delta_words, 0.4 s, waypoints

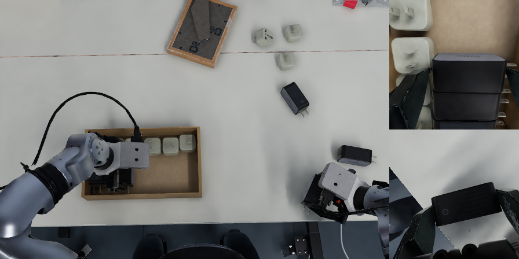R 251 857 151, -56 78 29, 46 0 89, 66. L -150 875 202, 26 97 1, 3 0 -100, 72. Camera 917, 0 95 31, 100 0 0

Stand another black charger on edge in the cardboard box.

R left 150 up 48 away 23 ccw 12 tipleft 1 close 10 L left 35 up 38 away 3 tipaway 0 close 1
